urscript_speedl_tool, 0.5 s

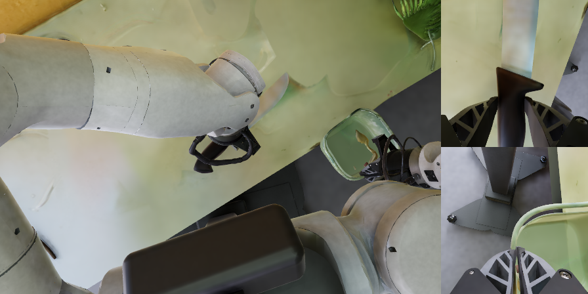R 323 743 58, -29 96 -2, -46 -12 88, 2. L 13 687 132, 7 100 -4, 73 -8 -68, 29. Camera 812, 0 99 16, 100 0 0

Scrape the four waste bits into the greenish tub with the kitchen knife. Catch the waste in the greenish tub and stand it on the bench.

speedl(in_tool([0.002, 0.048, 0.006, 0.00, 0.00, 0.00]), a=5) # right
rq_move(255) # right
speedl(in_tool([-0.002, -0.033, 0.031, 0.11, 0.01, -0.03]), a=5) # left
rq_move(255) # left
